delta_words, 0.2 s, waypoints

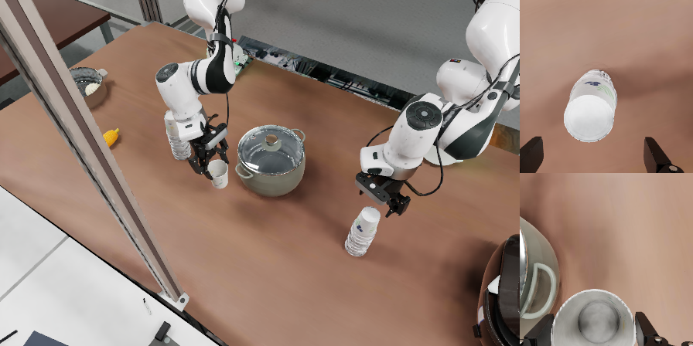R -141 905 703, 31 93 -19, -60 3 -80, 75. L 321 847 534, -2 100 3, -63 -3 77, 89. Camera 1090, 0 80 61, 100 1 0

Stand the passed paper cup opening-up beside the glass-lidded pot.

R left 8 down 10 near 12 tipnear 1 ccw 1 tipleft 3 close 40 L left 5 down 5 near 12 tipnear 2 cw 1 tipright 1 open 1
